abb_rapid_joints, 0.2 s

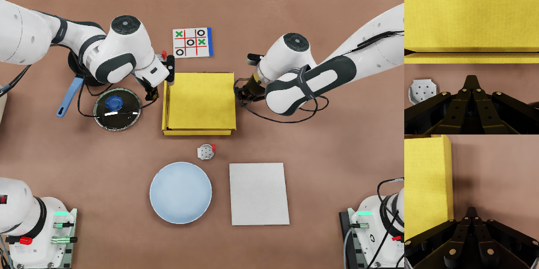R joints 7 31 32 -131 -6 168 38, 406 -119 23, -1 29 -96, 3 -96 -29, 0. L joints 0 23 -37 -131 20 149 38, 416 190 68, -2 -5 -100, -100 0 2, 0. Camera -108 16 1032, 36 1 -93, 0 -100 -1
T_ROB_R: MoveAbsJ [7.3,31.3,31.8,-131.0,-6.3,167.6,38.3], vmax, fine, tool0;
T_ROB_R: g_MoveTo 0.1;
T_ROB_L: MoveAbsJ [-0.1,22.9,-37.3,-131.2,20.5,148.8,37.7], vmax, fine, tool0;
T_ROB_L: g_MoveTo 0.4;

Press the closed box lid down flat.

T_ROB_R: g_MoveTo 0.0;
T_ROB_L: MoveAbsJ [-1.8,22.8,-35.6,-133.5,22.5,151.7,35.4], vmax, fine, tool0;
T_ROB_L: g_MoveTo 0.0;
